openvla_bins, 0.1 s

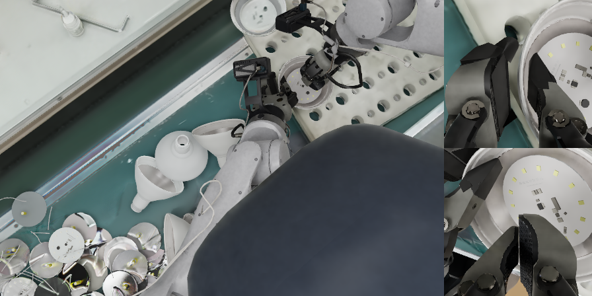R 175 -138 962, -35 36 87, 72 -49 49, 0. L 123 -139 987, 23 -67 70, 92 -9 -39, 6. Camera 1049, 0 -16 -99

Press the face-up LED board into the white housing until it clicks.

129 128 132 128 128 128 0 128 128 128 128 128 128 0
